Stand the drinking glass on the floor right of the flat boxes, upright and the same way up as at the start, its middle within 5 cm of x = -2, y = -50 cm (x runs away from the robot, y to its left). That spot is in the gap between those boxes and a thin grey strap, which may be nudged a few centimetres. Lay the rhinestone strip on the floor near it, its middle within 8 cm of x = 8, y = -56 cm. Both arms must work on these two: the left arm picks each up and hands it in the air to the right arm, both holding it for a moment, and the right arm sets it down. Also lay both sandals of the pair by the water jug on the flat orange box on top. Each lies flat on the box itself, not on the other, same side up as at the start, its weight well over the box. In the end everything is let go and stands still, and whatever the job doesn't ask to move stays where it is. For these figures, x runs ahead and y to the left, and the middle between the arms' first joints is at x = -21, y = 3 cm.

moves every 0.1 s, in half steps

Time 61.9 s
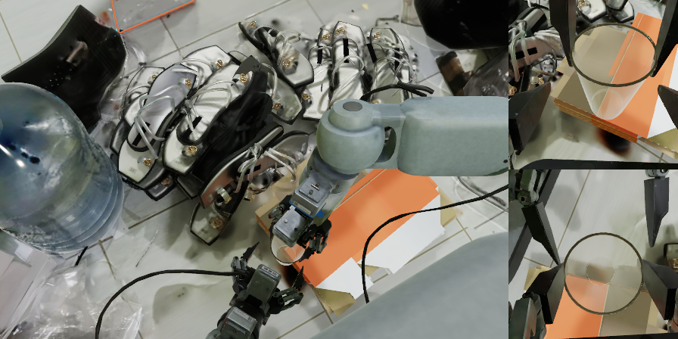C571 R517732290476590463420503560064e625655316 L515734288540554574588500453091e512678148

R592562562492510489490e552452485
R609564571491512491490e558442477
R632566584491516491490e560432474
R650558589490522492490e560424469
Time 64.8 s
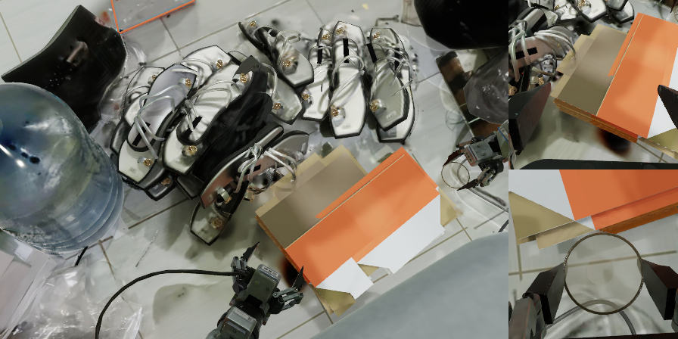C571 R615780342460590482459500591064e643637306 L515734288540554574588500453091e512678148

hold
hold
R502500501501498498519
R502500501501498498519
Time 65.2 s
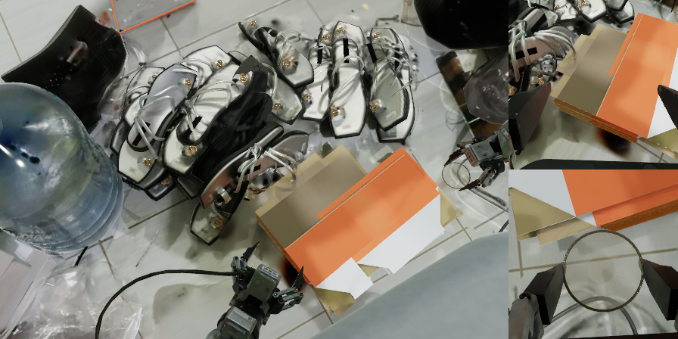C571 R616780342461590482459501591072e643637306 L515734288540554574588500453091e512678148

R497500501500500500514
R496500500
hold
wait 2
R502454501
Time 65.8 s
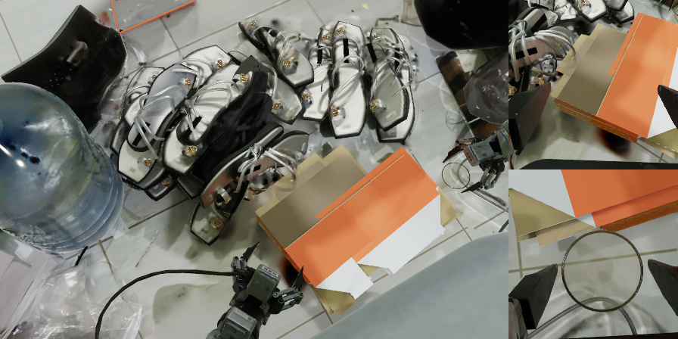C571 R616778342461590481459501591081e644635305 L515734288540554574588500453091e512678148

R505410503
R506388510502500501479
R498390504501500503479
R496392503501500503460
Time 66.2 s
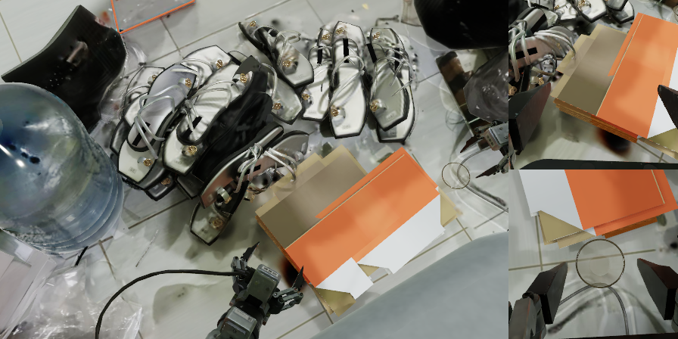C571 R618757343461590482459500591059e650620300 L515734288540554574588500453091e512678148

R501392503499498502470
R497436501499498502481
R495480502502500501494
R496502495
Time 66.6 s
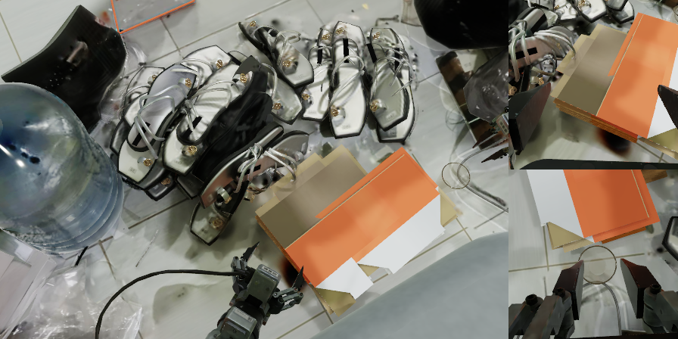C571 R618746344460590482459500591034e652612296 L515734288540554574588500453091e512678148

R502502496
R505502496
R505502496
R504502497
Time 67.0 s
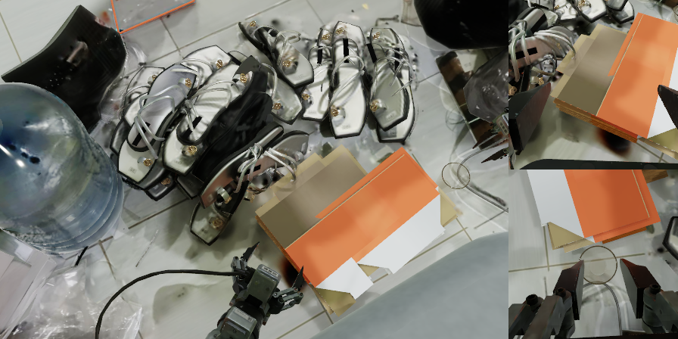C571 R618746343460590482459500591034e652612296 L515734288540554574588500453091e512679148

hold
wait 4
L489516503496502503500e494512511
L458556506491504511500e485532528
L410602514487506520500e470556554
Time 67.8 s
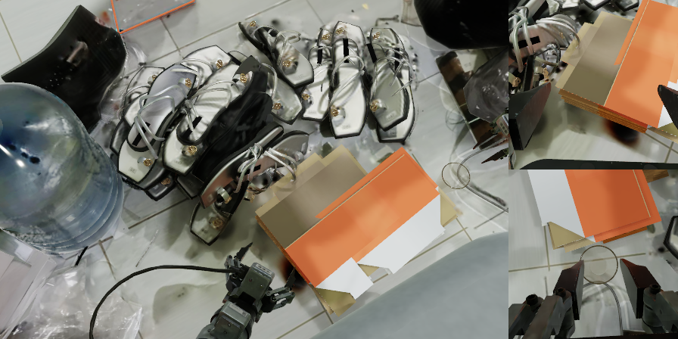C571 R618746343460590482459500591034e652612296 L509742289539559571587503451091e509683153

L364638519481506526500e456572581
L319652522476502528500e443580603
L293644523471496523500e433578621
L282622524470492518500e426568635
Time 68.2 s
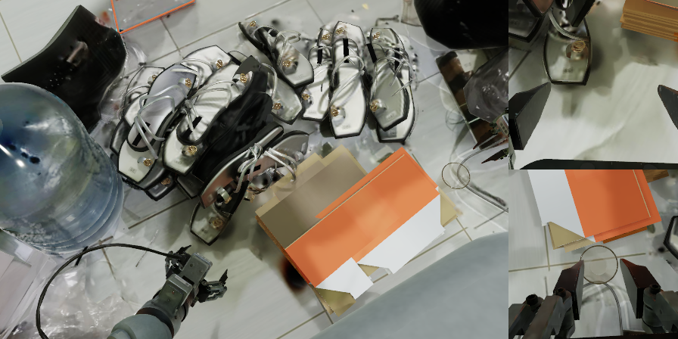C571 R618746343460590482459500591034e652612296 L473771292527577557585509448091e498697173

L295592524474490511500e424554638
L323564523478490502500e428536631
L361542520482490495500e436522616
L404524518487492495500e450510591
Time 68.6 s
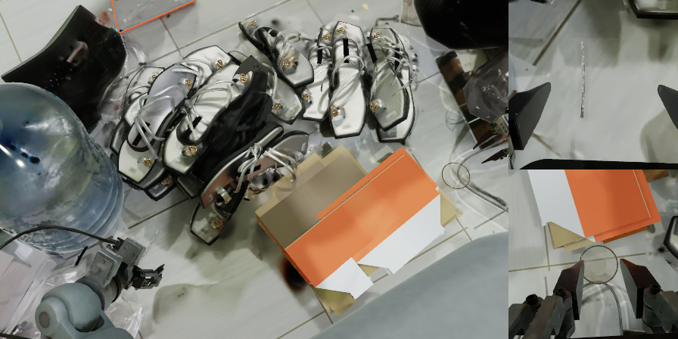C571 R618746343460590482459500591034e652612296 L440784295523586546588503452091e485705197

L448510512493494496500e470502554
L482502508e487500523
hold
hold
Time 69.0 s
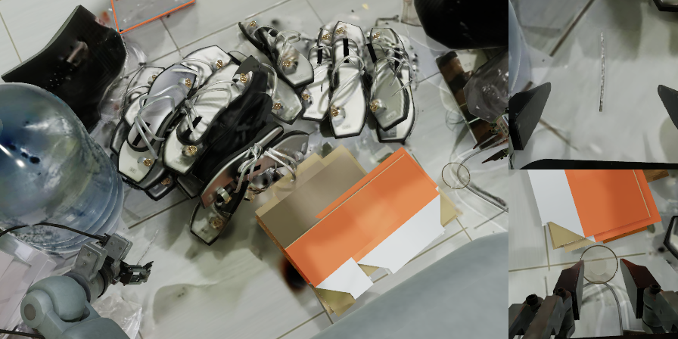C571 R618746343460590482459500591034e652612296 L435784297523586545589500454091e482705203

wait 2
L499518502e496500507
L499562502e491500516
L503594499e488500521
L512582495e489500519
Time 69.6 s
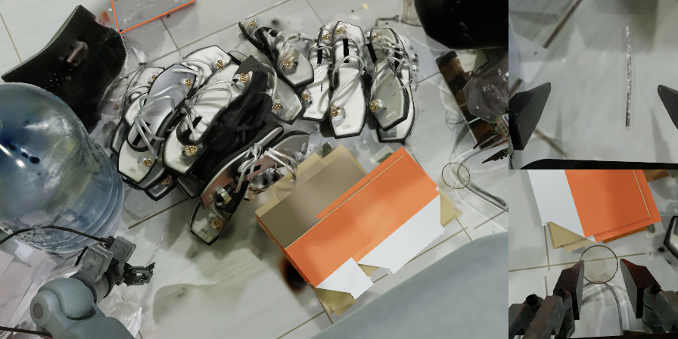C571 R618746343460590482459500591034e652612296 L435796297522586545589501454091e481705205

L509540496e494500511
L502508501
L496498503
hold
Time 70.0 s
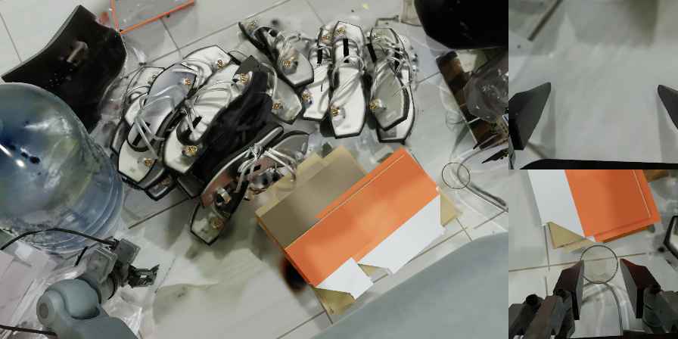C571 R618746343460590482459500591034e652612296 L436800297523586545589500454091e481705206

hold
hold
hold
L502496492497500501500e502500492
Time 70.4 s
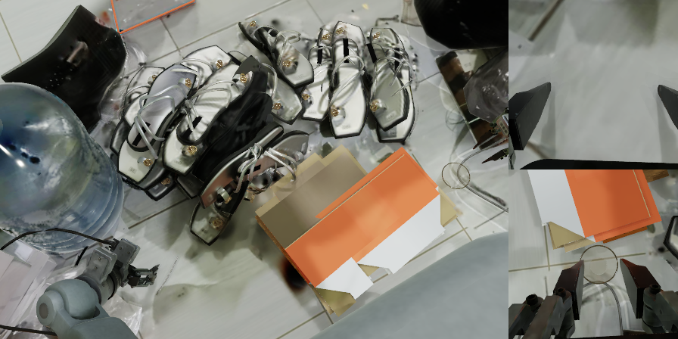C571 R618746343460590482459500591034e652612296 L436799297523586545589500454091e481705205

L512482470495500502500e516500467
L528466445491500504500e534498439
L543450430492500507500e545494418
L554436436493500505500e549490415
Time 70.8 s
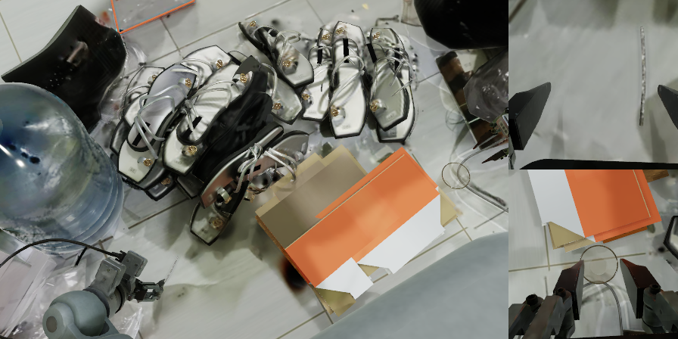C571 R618746343460590482459500591034e652612296 L442792286520590540589499455091e487704194

L553436449495500504500e542486427
L538452473e529490452
L520478488e512494479
L506496497
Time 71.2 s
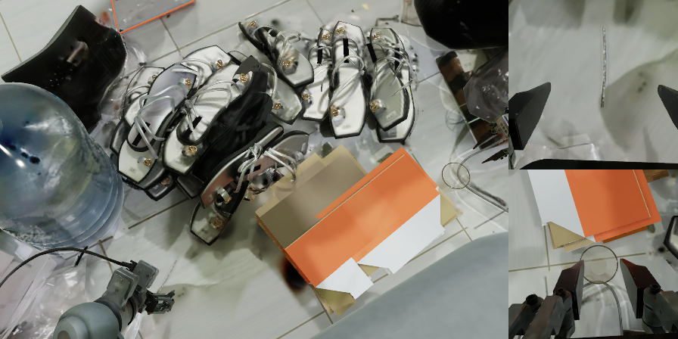C571 R618746343460590482459500591034e652612296 L448784281519590539589501455091e492702185

hold
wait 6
L500520500e494502506
L498560499498504499500e487504511
L500592496498506499500e479506518
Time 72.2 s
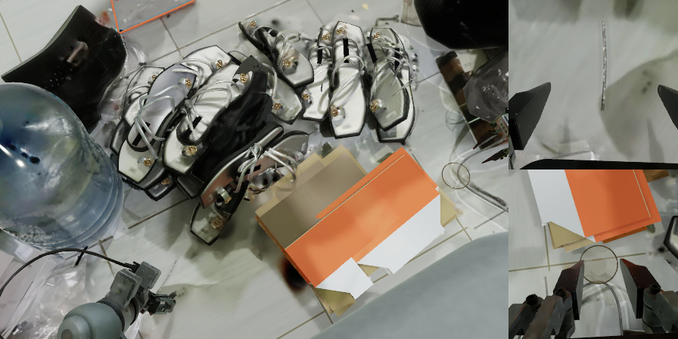C571 R618746343460590482459500591034e652612296 L448792281519590538589501454091e491703186

L503580495e482504515
L506540494e493502508
L500508500
L495498504
